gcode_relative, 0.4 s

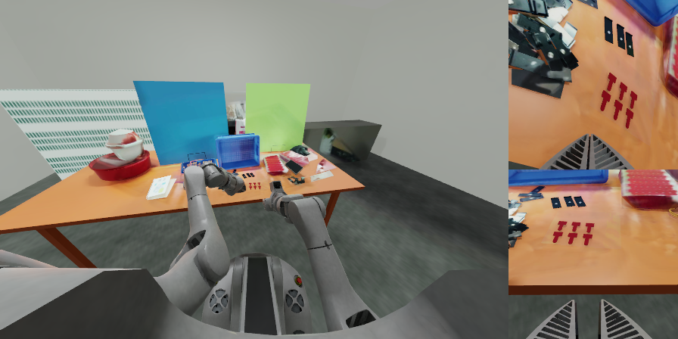R 354 -58 53, 77 15 -62, 19 -98 0, 22. L 431 77 65, 63 -32 -71, 33 -72 61, 0. Base. Camera -238 23 588, 87 -1 -50, 0 -100 1

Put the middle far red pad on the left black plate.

M100 (base) 15.2 11.3 -0.8
